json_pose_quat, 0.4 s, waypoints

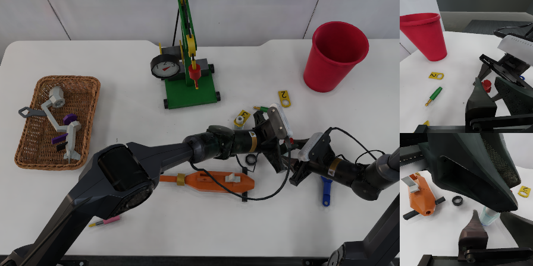R 318 -257 38, 56 64 -52, 75 -66 -1, 50. L 321 -247 102, 23 -84 -49, -96 -26 0, 34. Camera -8 -24 853, 43 1 -90, -1 -100 -2
{"right": {"position": [0.318, -0.257, 0.038], "rotation": [0.205, -0.794, -0.357, -0.447], "gripper": 0.050}, "left": {"position": [0.321, -0.247, 0.102], "rotation": [0.304, 0.686, -0.525, 0.402], "gripper": 0.034}}

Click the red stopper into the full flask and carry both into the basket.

{"right": {"position": [0.322, -0.255, 0.039], "rotation": [0.204, -0.788, -0.363, -0.454]}, "left": {"position": [0.322, -0.249, 0.095], "rotation": [0.299, 0.690, -0.526, 0.398], "gripper": 0.033}}
